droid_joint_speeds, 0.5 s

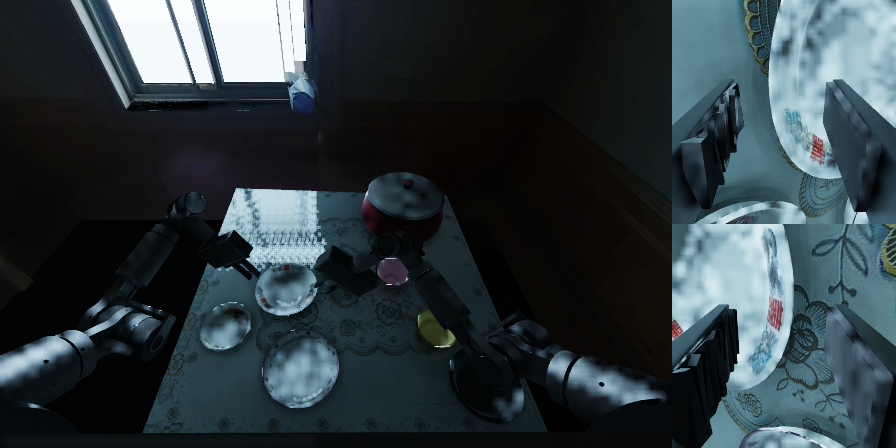R joints 135 -95 -100 -51 24 76 40, 564 34 91, 14 55 -82, -20 -80 -57, 35. L joints 41 80 -80 -51 -43 97 -9, 625 270 73, -14 -56 -82, -20 -79 58, 34. Torso joints 108. Base. Camera 59 0 864, 71 -1 -70, 0 -100 0

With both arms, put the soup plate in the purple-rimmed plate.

[0.05, -0.04, -0.01, 0.24, 0.00, -0.18, -0.05, 0.65, 0.02, 0.03, 0.01, 0.06, 0.02, -0.07, 0.03, 0.65, 0.000, 0.000, 0.000, 0.000]
